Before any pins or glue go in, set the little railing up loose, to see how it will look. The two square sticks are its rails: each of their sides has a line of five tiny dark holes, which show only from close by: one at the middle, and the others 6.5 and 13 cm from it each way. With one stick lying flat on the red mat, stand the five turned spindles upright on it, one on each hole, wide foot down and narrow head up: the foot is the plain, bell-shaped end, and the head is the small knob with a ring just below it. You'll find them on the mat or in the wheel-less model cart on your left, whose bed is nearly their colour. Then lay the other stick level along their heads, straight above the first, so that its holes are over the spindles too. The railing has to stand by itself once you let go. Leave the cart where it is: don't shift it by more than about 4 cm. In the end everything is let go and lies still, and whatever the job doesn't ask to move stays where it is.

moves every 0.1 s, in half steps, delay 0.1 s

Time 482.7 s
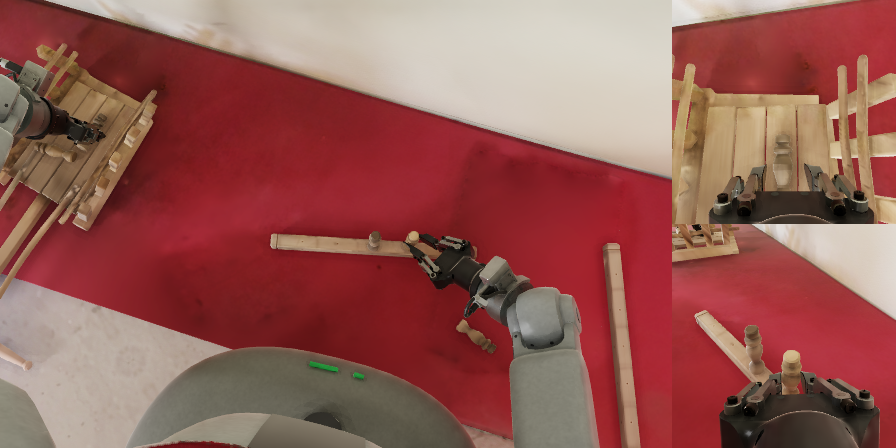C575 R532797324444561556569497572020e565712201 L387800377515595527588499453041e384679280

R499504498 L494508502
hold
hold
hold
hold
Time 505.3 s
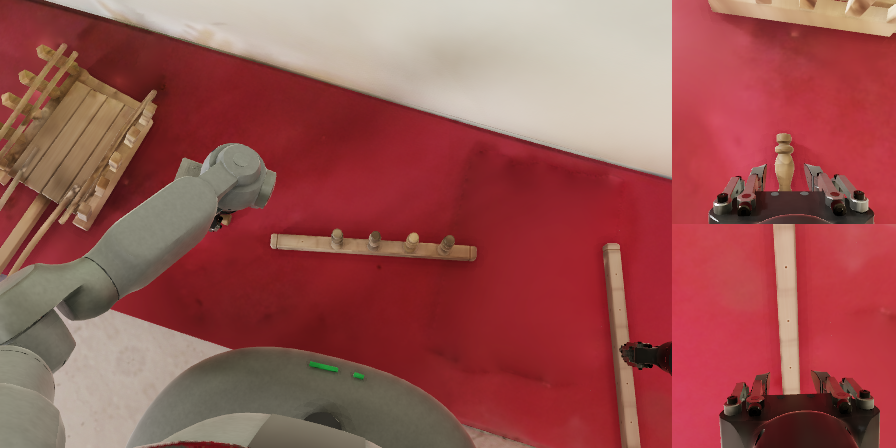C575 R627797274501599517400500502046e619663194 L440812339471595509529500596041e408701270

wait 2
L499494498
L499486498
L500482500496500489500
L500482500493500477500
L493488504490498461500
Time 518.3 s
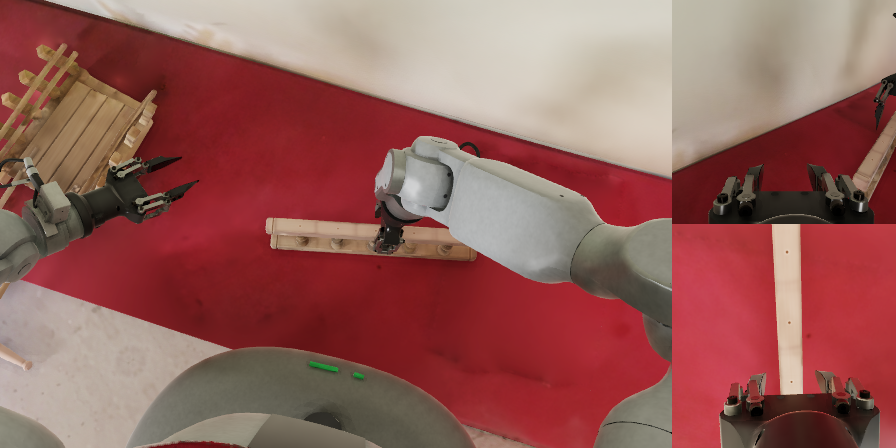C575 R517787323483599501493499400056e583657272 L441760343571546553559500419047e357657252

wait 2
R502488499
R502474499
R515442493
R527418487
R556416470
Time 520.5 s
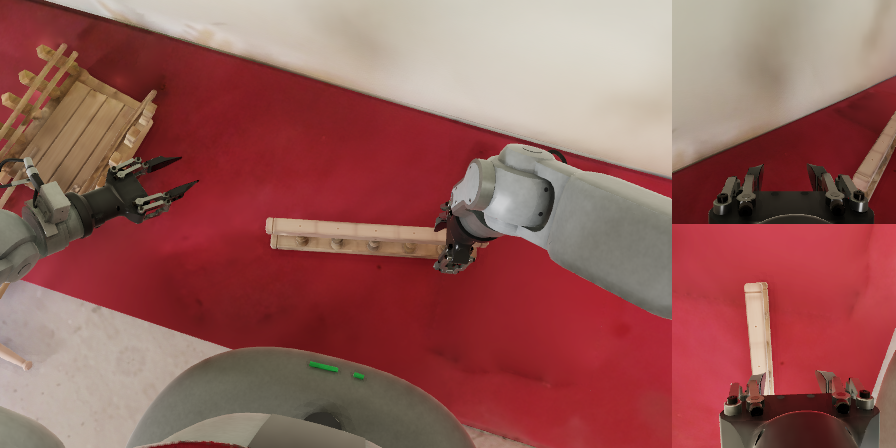C575 R539762311483599501493499400056e606636259 L441760343571546553559500419047e357657252

hold
hold
hold
hold
hold
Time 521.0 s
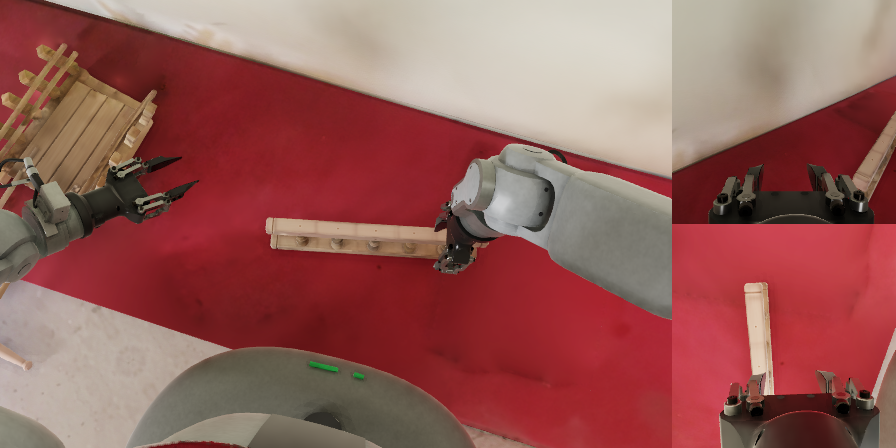C575 R539762311483599501493499400056e606636259 L441760343571546553559500419047e357657252

done
